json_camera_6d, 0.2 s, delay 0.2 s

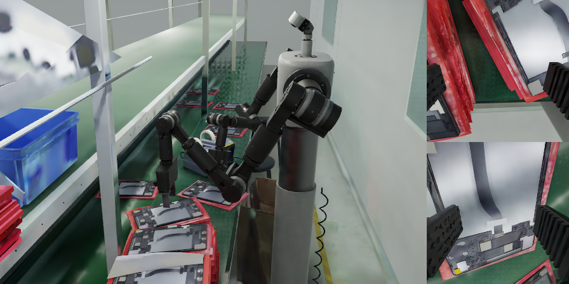R 3 175 2018, -18 98 3, -47 -6 -88, 60. L -160 206 1543, 3 94 35, 15 -35 92, 80. Camera 930, 0 -94 -34
{"right": {"position": [0.003, 0.175, 2.018], "rotation": [0.867, 0.172, -0.469, -0.465, -0.061, -0.883], "gripper": 0.060}, "left": {"position": [-0.160, 0.206, 1.543], "rotation": [-0.988, -0.022, 0.150, 0.149, -0.351, 0.924], "gripper": 0.080}}

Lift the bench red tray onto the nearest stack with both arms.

{"right": {"position": [0.023, 0.180, 2.065], "rotation": [0.850, 0.177, -0.496, -0.506, 0.016, -0.862], "gripper": 0.060}, "left": {"position": [-0.160, 0.206, 1.543], "rotation": [-0.988, -0.023, 0.151, 0.149, -0.351, 0.924], "gripper": 0.080}}
